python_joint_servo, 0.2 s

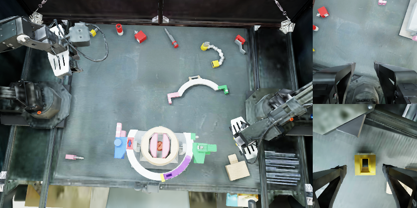R joints 37 -9 54 5 58 -165, -119 -337 37, 9 -25 -97, -94 -34 0, 59. L joints 18 -35 20 -1 86 1, 67 253 304, 8 -32 -95, -96 -28 1, 32. Camera -254 -10 1008, 27 1 -96, 4 -100 0
right.servo_j([0.641, -0.158, 0.942, 0.084, 1.017, -2.878])
right.gripper.move(0.059)
left.servo_j([0.319, -0.612, 0.341, -0.025, 1.505, 0.025])
left.gripper.move(0.032)

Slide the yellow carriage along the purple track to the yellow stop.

right.servo_j([0.642, -0.138, 0.958, 0.090, 0.980, -2.883])
left.gripper.move(0.033)
